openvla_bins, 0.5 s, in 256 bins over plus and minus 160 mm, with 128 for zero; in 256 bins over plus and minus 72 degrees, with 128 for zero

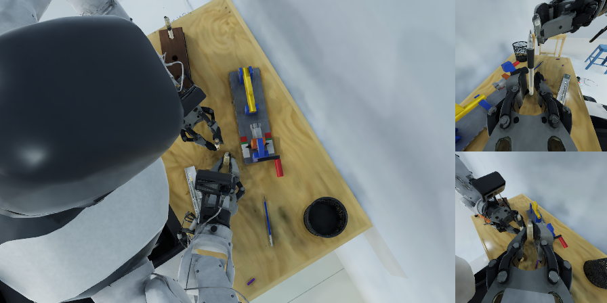R -2 21 1186, 16 -90 42, 99 16 -3, 14. L -25 -17 1263, 71 69 -11, -70 70 -11, 11. Camera 1359, 0 -16 -99

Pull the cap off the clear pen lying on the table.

149 182 180 78 121 126 0 128 128 128 128 128 128 0
